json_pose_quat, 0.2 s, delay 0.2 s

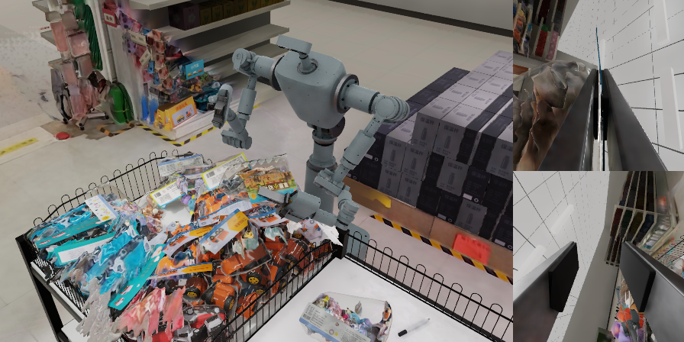R 527 -49 690, 77 60 21, 28 -2 -96, 43. L 661 290 580, 61 -65 46, 6 61 79, 1. Camera 1531 1061 1458, -61 -56 -56, -67 74 0
{"right": {"position": [0.527, -0.049, 0.690], "rotation": [0.664, -0.588, 0.219, -0.408], "gripper": 0.043}, "left": {"position": [0.661, 0.290, 0.580], "rotation": [0.846, 0.426, 0.301, 0.113], "gripper": 0.001}}

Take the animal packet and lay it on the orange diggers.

{"right": {"position": [0.528, -0.049, 0.687], "rotation": [0.662, -0.589, 0.221, -0.408], "gripper": 0.044}, "left": {"position": [0.661, 0.290, 0.578], "rotation": [0.845, 0.428, 0.300, 0.113], "gripper": 0.000}}
